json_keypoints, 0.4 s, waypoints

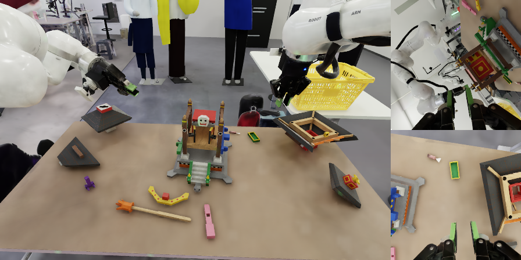R 571 -274 237, 15 1 -99, 24 -97 3, 25. L 565 239 267, -50 -83 -23, 46 -3 -89, 23. Camera -101 18 577, 82 1 -57, 3 -100 2
{"right": {"points": [552.6, -275.3, 356.0, 565.4, -252.1, 236.8, 576.1, -296.1, 238.0]}, "left": {"points": [625.1, 339.2, 295.3, 574.9, 238.6, 248.3, 555.3, 239.7, 286.5]}}

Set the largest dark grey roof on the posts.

{"right": {"points": [618.4, -395.2, 256.9, 610.8, -374.2, 136.9, 627.6, -416.4, 137.0]}, "left": {"points": [625.1, 339.3, 295.4, 574.9, 238.7, 248.3, 555.2, 239.8, 286.6]}}
